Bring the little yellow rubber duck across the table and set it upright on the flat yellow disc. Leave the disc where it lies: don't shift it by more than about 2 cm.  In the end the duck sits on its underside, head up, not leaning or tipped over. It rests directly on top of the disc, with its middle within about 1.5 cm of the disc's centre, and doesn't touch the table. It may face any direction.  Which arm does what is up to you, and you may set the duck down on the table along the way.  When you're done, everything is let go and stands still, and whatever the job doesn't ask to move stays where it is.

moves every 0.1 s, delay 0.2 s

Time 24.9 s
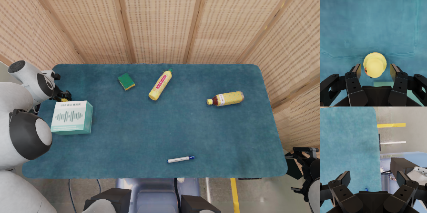C570 R607638244502600499493500400085e550566137 L359715339501600500600499508056e411587255

hold
hold
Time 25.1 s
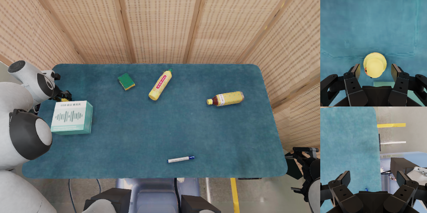C570 R607638244502600499493500400085e550566137 L359715340501600500600499508057e411587255

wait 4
L499489499500499500510
L499477499500499500510
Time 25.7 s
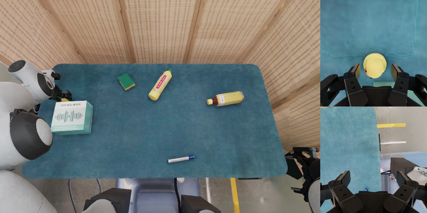C570 R607638244502600499493500400085e550566137 L359714340500600500600500508057e411587256

L500457499500499500518
L502439498500499500510
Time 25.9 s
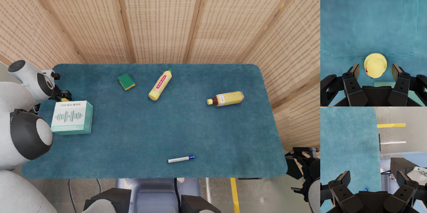C570 R607638244502600499493500400085e550566137 L359714340500600500600500508064e411587255

L504432496500499499516
L505433495500499499508
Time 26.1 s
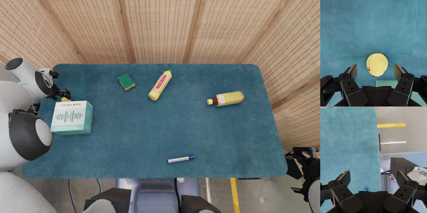C570 R607638244502600499493500400085e550566137 L358710341499600500600501508073e412585254

L506454493499499499507
L506475492
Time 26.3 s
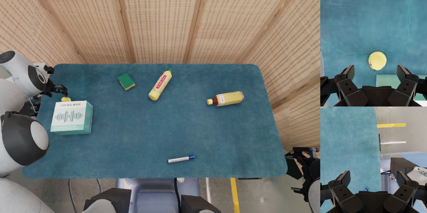C570 R607638244502600499493500400085e550566137 L357700342499600501600501507081e413581251

L506492492
L505500492
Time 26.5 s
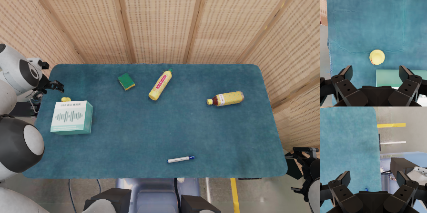C570 R607638244502600499493500400085e550566137 L357692342499600501600501508085e414578249

L505501492
L504500494
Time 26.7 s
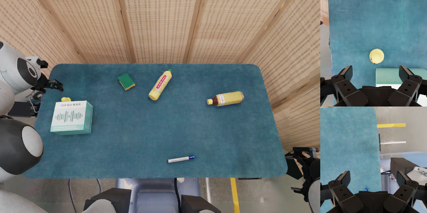C570 R607638244502600499493500400085e550566137 L358691341499600501600501508085e414577248

L503499496
L502497497
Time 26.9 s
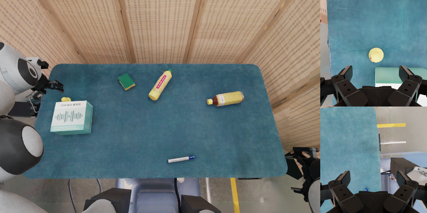C570 R607638244502600499493500400085e550566137 L358691341499600500600501508085e414577248

L502496498
L501496498
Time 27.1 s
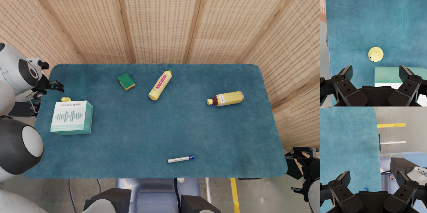C570 R607638244502600499493500400085e550566137 L359692340499600499600501508085e414577248

L501497499
hold
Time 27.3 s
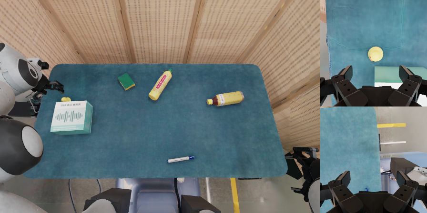C570 R607638244502600499493500400085e550566137 L359691340499600499600501508085e414577248

hold
hold
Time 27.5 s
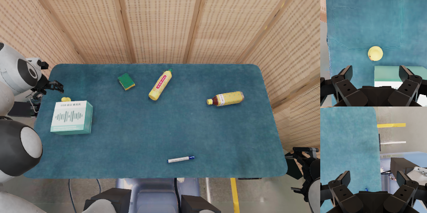C570 R607638244502600499493500400085e550566137 L359691340500600500600500508085e414577247

hold
hold
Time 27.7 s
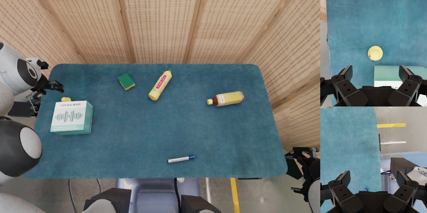C570 R607638244502600499493500400085e550566137 L359691339500600500600500508085e414576247

hold
hold
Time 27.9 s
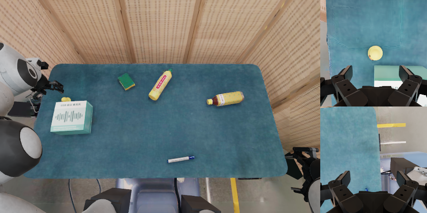C570 R607638244502600499493500400085e550566137 L359691339500600499600500508085e414576247

hold
hold
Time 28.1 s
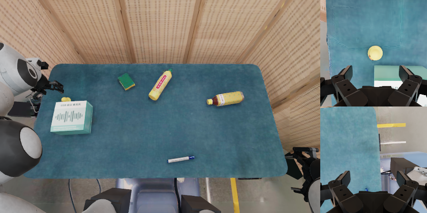C570 R607638244502600499493500400085e550566137 L359691339500600499600500508085e414576247

hold
hold
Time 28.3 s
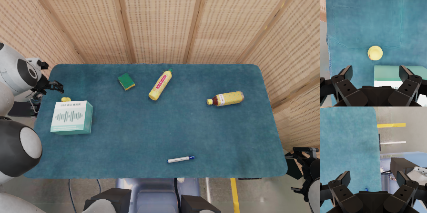C570 R607638244502600499493500400085e550566137 L359691339500600499600500508085e414576247

hold
hold
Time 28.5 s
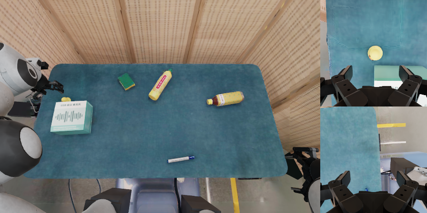C570 R607638244502600499493500400085e550566137 L359691339500600499600500508085e414576247

hold
hold
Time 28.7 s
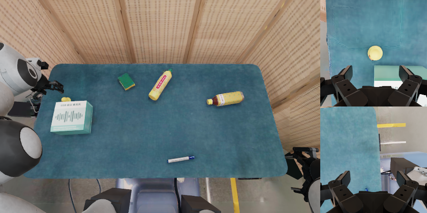C570 R607638244502600499493500400085e550566137 L359691339500600499600500508085e414576247

done
